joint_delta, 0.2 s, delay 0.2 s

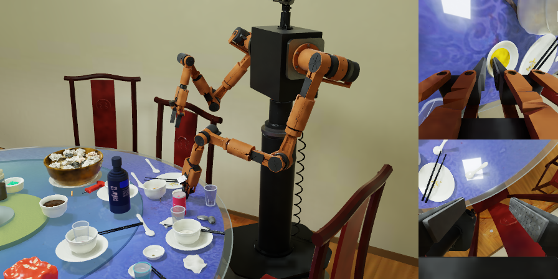R joints 122 -66 -84 -117 30 133 8, 377 -395 203, 26 2 -96, 3 -100 -1, 72. L joints -106 -96 141 -85 -19 77 -65, 451 18 21, 9 -41 -91, 20 -89 42, 11. Camera 932 1685 909, -31 -88 -34, -94 34 0

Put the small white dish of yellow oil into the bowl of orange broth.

L498500500497498498498489
